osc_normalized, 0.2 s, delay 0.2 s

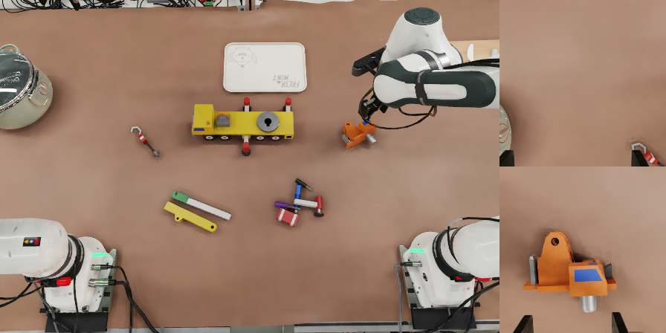R 403 -361 151, -10 -4 -99, 48 -88 -1, 63. L 621 510 371, 1 3 -100, -20 -98 -3, 89. Camera -86 10 1033, 35 1 -94, -1 -100 -1

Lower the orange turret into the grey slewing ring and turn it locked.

[0.000, -0.003, 0.001, 0.004, 0.002, -0.001, -0.42, 0.000, 0.000, 0.000, 0.000, 0.000, 0.000, -1.00]
